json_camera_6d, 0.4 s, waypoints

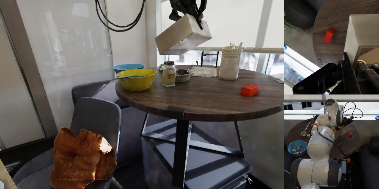R 178 -212 444, 59 77 25, -63 24 74, 6. Camera 206, -6 -93 -36
{"arm": {"position": [0.178, -0.212, 0.444], "rotation": [-0.506, 0.596, -0.624, -0.627, 0.242, 0.740], "gripper": 0.006}}

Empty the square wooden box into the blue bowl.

{"arm": {"position": [0.224, -0.161, 0.441], "rotation": [-0.584, 0.657, -0.477, -0.630, 0.003, 0.776], "gripper": 0.000}}
